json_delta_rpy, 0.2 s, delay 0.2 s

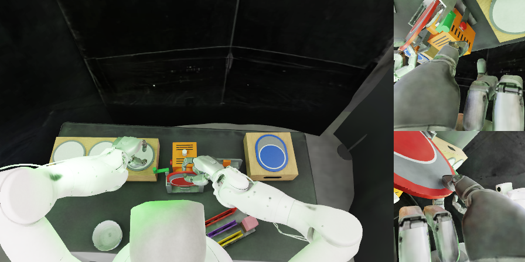R 413 0 213, -4 71 -71, -100 -5 0, 4, tips -41 -88 192, -41 -98 191, -26 -78 97, -6 -80 91, 13 -87 80. L 466 151 238, 12 -21 -97, 98 19 8, 29, tips -45 78 195, -45 114 195, -25 78 97, -4 81 92, 15 85 82. Camera 48 -43 1220, 48 0 -88, 4 -100 2

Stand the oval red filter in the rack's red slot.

{"right": {"position": {"x": -0.4, "y": 0.1, "z": 12.6}, "grip": 0.00}, "left": {"grip": 0.33}}
